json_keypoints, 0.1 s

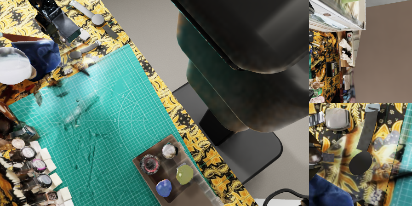R 188 -517 15, 0 0 -100, 98 18 0, 26. L 262 234 294, 96 -13 -23, -14 -99 -1, 107. Camera 227 83 830, -18 -26 -95, -82 58 0
{"right": {"points": [188.8, -516.7, 135.3, 165.9, -521.0, 15.4, 211.0, -512.8, 15.3]}, "left": {"points": [146.3, 249.8, 322.4, 253.1, 171.2, 293.6, 270.8, 296.5, 295.3]}}

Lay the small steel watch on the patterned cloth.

{"right": {"points": [189.1, -516.5, 134.6, 161.3, -521.9, 14.7, 216.6, -511.8, 14.6]}}
